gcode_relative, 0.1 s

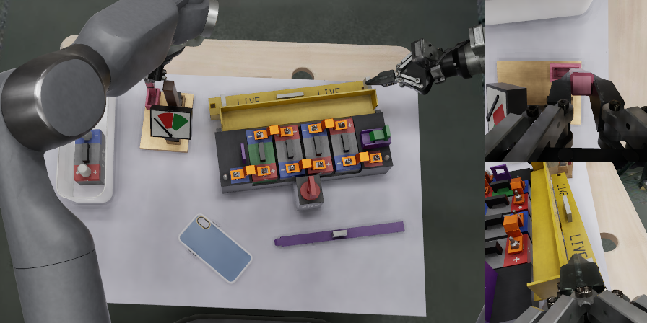R 586 -190 103, -6 85 -52, 100 7 -1, 0. L 578 248 111, 1 31 -95, 100 -5 -1, 16. Camera 108 43 1230, 26 1 -97, 4 -100 0

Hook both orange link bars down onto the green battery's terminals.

T2 G91 G1 X0.3 Y0.2 Z-2.0 A0.0 B0.0 C0.0 S0.0
